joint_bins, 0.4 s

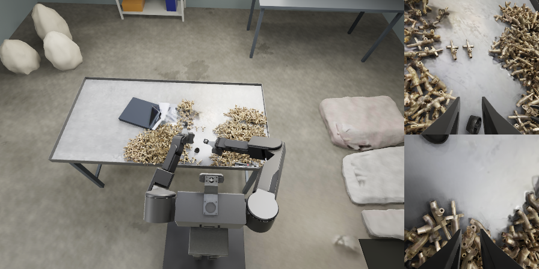R joints -73 21 110 -82 -63 -2 50, 482 -44 62, 27 14 -95, 93 -31 22, 21. L joints 25 -13 -20 88 37 10 -59, 544 123 127, 64 -39 -66, -24 -92 32, 25. Camera -194 29 1373, 52 2 -86, 5 -100 1

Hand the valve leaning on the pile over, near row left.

130 126 129 132 129 128 126 57 128 128 128 128 128 128 128 69
